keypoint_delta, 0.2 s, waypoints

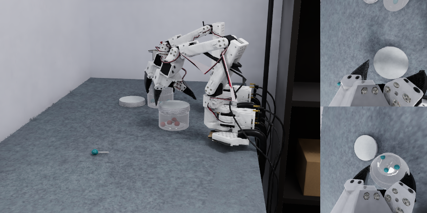R -21 338 1318, -33 93 14, 91 27 33, 80. L 7 317 1114, -31 92 25, 93 24 28, 98. Camera 389, 0 28 96, 100 0 0

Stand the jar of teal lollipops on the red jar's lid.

R498473490506503498497499498 L489476490488497502504500489
